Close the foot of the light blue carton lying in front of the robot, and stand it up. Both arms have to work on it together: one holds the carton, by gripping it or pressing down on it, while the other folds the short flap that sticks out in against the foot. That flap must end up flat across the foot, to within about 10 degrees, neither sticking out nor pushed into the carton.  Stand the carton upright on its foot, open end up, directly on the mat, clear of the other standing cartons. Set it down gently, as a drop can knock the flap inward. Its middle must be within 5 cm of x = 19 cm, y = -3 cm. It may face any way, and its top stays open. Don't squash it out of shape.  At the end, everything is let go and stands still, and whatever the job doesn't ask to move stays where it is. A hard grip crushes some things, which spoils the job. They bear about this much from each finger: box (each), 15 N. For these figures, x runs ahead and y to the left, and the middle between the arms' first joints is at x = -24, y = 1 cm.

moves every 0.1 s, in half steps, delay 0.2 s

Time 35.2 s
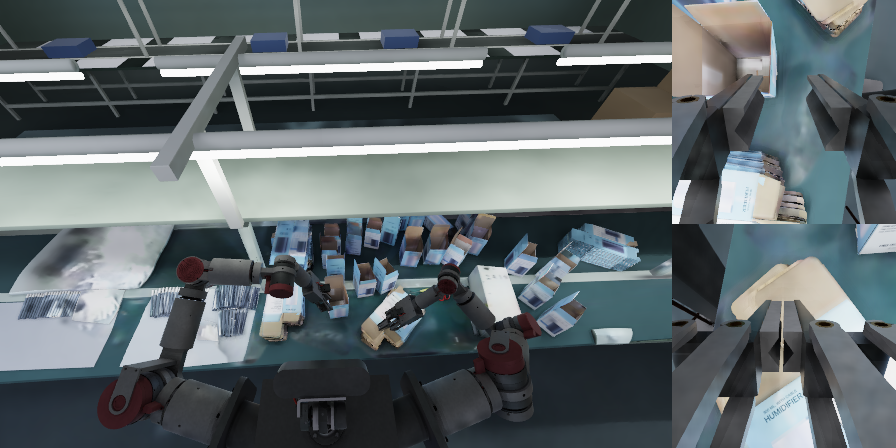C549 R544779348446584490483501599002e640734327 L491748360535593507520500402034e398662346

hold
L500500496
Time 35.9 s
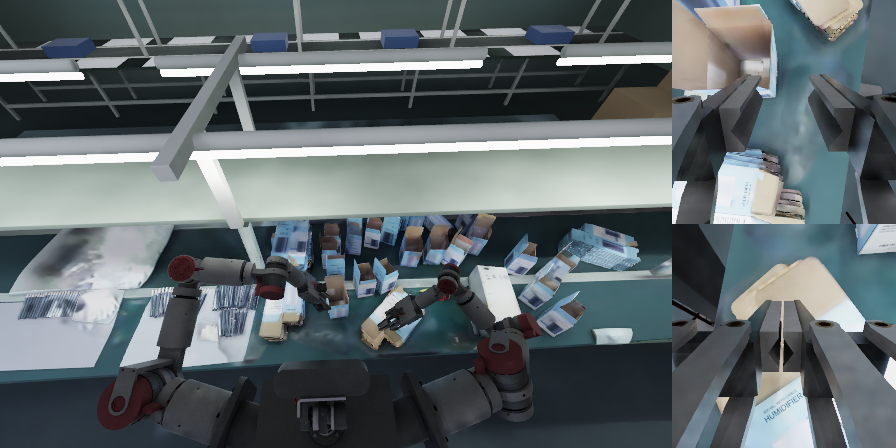C549 R544779348446584490483501599002e640734327 L491747360537593508520501402034e395661346

hold
hold
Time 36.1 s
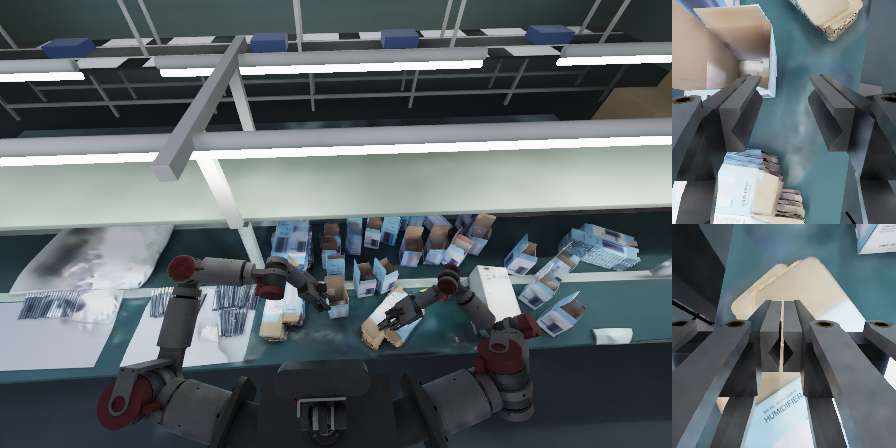C549 R544779348446584490483501599002e640734327 L491747360537593508520501402034e395661346

hold
hold
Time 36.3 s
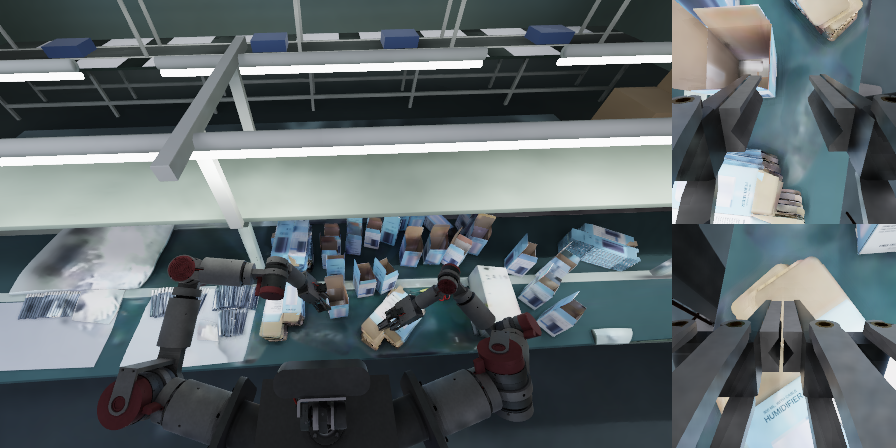C549 R544779348446584490483501599002e640734327 L491747360537593508520501402034e395661346

hold
hold
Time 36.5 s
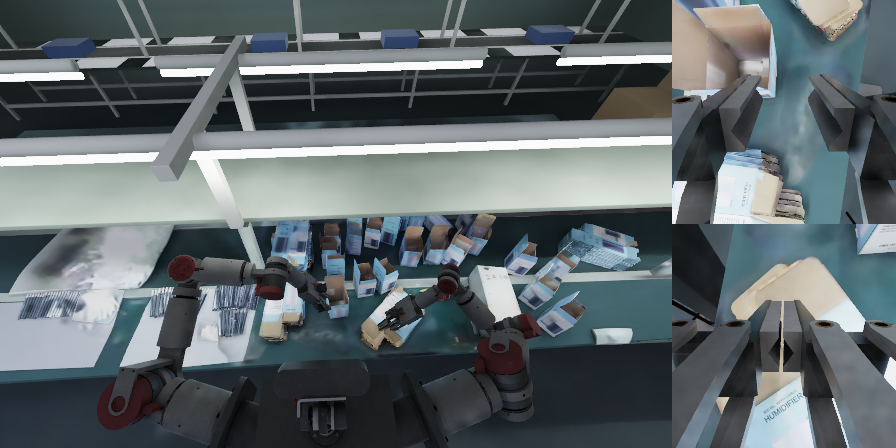C549 R544779348446584490483501599002e640734327 L491747360537593508520501402034e395661346

hold
hold
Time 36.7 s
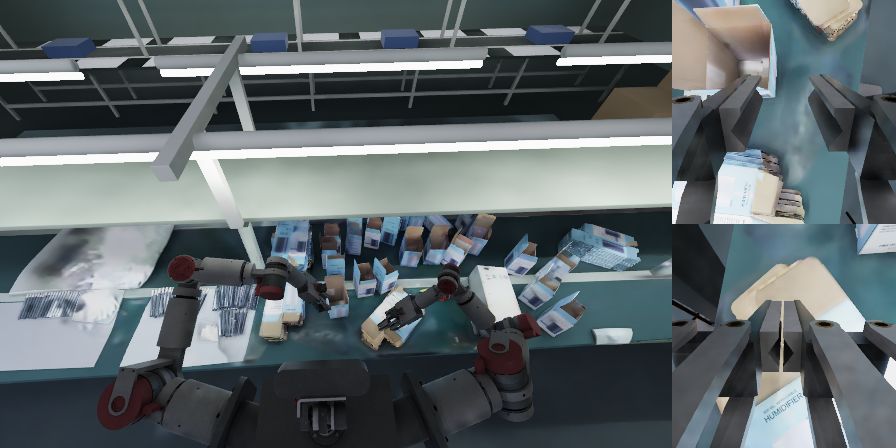C549 R544779348446584490483501599002e640734327 L491747360537593508520501402034e395661346

hold
hold
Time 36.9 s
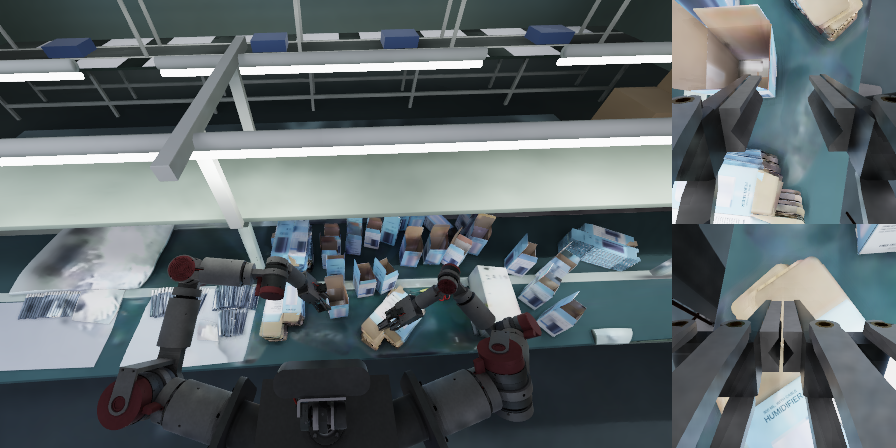C549 R544779348446584490483501599002e640734327 L491747360537593508520501402034e395661346

hold
hold
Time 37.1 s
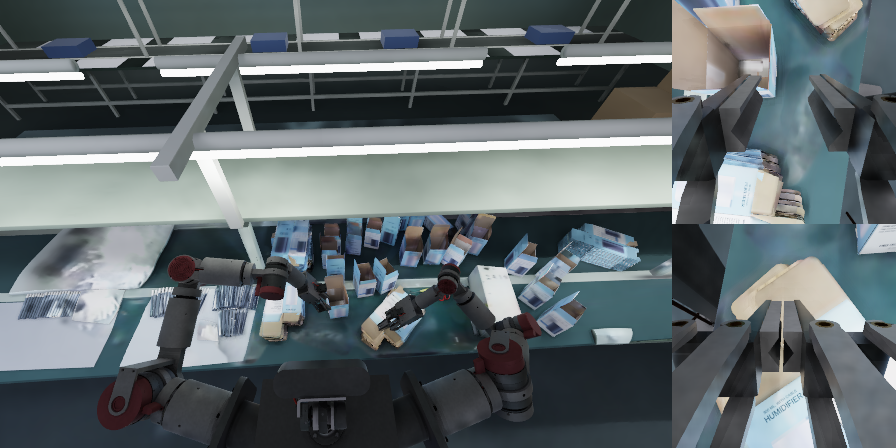C549 R544779348446584490483501599002e640734327 L491747360537593508520501402034e395661346

done
